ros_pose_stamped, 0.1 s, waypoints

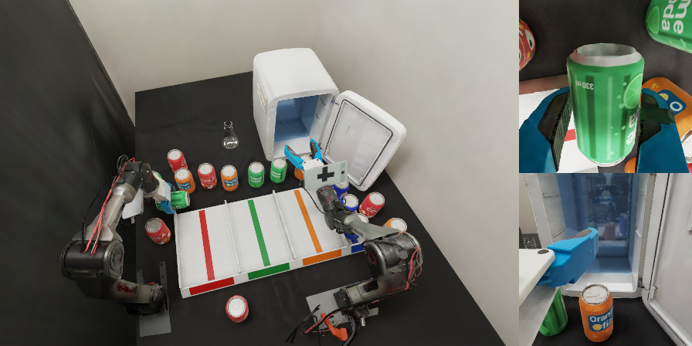R 494 -173 229, 97 24 2, 24 -97 -5, 91. L 340 304 80, 18 -5 -98, 98 13 17, 54. Camera -131 -11 971, 56 -2 -83, -1 -100 2
right_pose: {position: {x: 0.4936, y: -0.1728, z: 0.2286}, orientation: {x: -0.696, y: -0.066, z: -0.707, w: 0.105}}
right_gripper: {position: 0.0908}
left_pose: {position: {x: 0.3396, y: 0.3038, z: 0.0798}, orientation: {x: 0.656, y: 0.749, z: 0.042, w: 0.083}}
left_gripper: {position: 0.0536}

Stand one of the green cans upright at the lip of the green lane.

right_pose: {position: {x: 0.4936, y: -0.1728, z: 0.2288}, orientation: {x: -0.696, y: -0.066, z: -0.707, w: 0.105}}
left_pose: {position: {x: 0.3292, y: 0.2539, z: 0.0898}, orientation: {x: 0.717, y: 0.690, z: 0.031, w: 0.089}}
left_gripper: {position: 0.0220}
